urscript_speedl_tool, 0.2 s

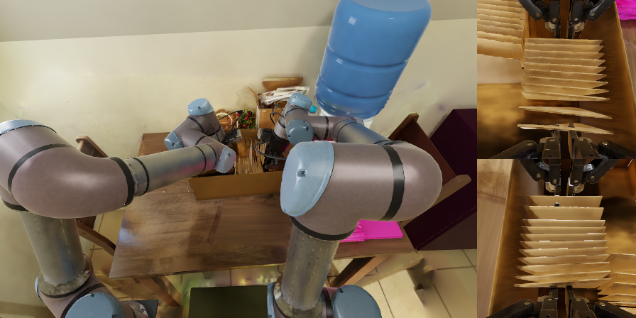R 90 792 610, -33 93 -17, -8 15 98, 11. L -40 793 599, 31 94 -12, 9 -16 -98, 12. Camera 897, -2 77 64, 100 2 0

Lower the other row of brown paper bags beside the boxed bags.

speedl(in_tool([0.004, -0.005, -0.046, 0.00, 0.00, 0.00]), a=5) # right
rq_move(222) # right
speedl(in_tool([-0.011, 0.001, -0.006, 0.00, 0.00, 0.00]), a=5) # left
rq_move(220) # left
